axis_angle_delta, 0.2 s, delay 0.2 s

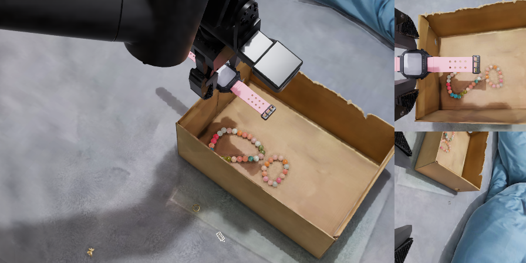R 373 -216 203, 80 15 -58, 18 -98 -1, 82. L 597 169 179, 22 3 -97, -95 22 -21, 44. Camera 172 -36 840, 41 25 -88, 51 -86 0

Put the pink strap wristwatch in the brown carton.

left position: 1.6 -6.4 0.6; rotation: -0.48 -0.87 -0.14 3.2; gripper: 2.9
